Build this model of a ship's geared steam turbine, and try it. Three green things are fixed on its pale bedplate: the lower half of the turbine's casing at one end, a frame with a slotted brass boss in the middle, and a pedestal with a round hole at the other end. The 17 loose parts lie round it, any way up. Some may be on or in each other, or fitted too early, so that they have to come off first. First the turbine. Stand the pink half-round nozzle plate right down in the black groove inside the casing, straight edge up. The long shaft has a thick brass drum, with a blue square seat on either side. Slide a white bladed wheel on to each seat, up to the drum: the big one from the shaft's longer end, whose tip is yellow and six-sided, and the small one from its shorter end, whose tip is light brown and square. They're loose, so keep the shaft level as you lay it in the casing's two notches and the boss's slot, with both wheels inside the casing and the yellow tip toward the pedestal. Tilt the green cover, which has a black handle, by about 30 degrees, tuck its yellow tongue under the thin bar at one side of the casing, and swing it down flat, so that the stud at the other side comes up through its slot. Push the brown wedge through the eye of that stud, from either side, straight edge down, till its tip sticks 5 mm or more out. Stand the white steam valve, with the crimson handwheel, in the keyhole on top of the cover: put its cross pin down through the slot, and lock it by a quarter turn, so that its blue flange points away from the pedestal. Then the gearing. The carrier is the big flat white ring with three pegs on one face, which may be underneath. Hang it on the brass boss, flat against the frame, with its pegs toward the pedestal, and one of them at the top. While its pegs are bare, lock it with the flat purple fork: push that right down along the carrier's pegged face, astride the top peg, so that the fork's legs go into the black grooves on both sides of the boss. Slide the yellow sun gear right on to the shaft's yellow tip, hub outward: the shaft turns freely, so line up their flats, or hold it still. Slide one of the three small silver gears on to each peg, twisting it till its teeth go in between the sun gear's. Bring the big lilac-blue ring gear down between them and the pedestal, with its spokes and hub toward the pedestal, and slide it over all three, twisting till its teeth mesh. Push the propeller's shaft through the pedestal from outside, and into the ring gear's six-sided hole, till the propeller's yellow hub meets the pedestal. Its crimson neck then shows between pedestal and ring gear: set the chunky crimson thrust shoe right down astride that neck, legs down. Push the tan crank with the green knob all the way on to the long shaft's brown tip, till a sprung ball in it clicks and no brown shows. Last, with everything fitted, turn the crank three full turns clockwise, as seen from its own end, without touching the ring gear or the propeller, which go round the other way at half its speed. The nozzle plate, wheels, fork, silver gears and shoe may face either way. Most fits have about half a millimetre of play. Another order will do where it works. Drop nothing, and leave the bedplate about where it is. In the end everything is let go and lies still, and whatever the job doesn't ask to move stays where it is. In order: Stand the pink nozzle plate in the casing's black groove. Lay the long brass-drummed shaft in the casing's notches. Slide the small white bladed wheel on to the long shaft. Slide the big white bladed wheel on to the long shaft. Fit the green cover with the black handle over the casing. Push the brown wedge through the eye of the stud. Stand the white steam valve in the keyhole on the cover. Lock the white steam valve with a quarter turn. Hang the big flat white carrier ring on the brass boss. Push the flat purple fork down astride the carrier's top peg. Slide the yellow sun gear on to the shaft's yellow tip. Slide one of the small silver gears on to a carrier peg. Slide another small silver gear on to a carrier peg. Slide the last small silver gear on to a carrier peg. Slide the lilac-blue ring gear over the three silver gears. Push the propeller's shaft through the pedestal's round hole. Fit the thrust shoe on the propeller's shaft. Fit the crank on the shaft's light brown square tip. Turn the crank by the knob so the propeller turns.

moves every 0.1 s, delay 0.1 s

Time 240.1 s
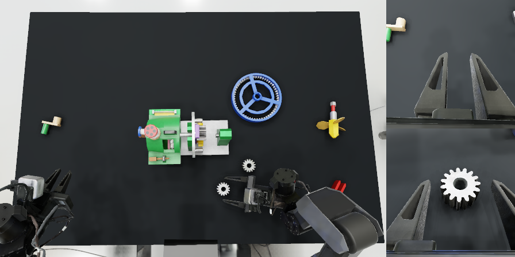C582 R524706232407534513514501599062 L416667247513561578599500484021

R491502502
R494501501
R497500500
hold
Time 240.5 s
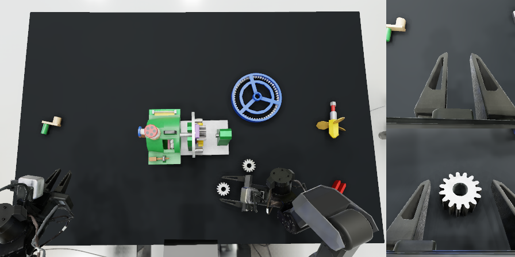C582 R522707232407534513514501599062 L416667247513561578599500484021

hold
hold
R499499500500500501460
R499499500501500501460
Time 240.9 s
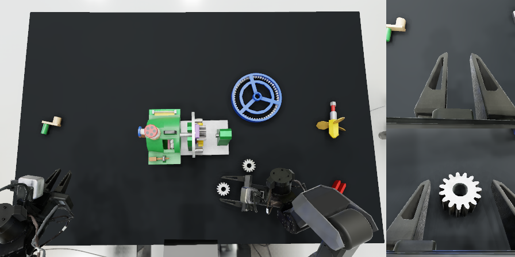C582 R521707232407534513514500599056 L416667247513561578599500484021

R500500500500500500460
R500500500500500500460
R500500500500500500460
R500500499500500500460
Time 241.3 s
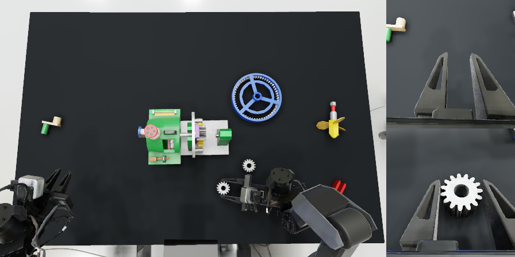C582 R521707232407533514514500599042 L416667247513561578599500484021

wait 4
R500487501
R500473501501500501490
R500467504497505504490
R499466508494510507490
